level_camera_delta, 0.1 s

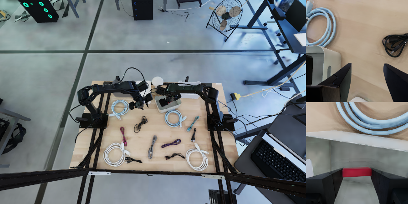R 135 990 472, 7 99 15, -89 13 -43, 50. L -62 892 377, 43 84 -32, -89 34 -32, 38. Camera 1027, -1 90 43, 100 1 0

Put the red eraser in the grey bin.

R501505500500500500459 L501501501500501500499
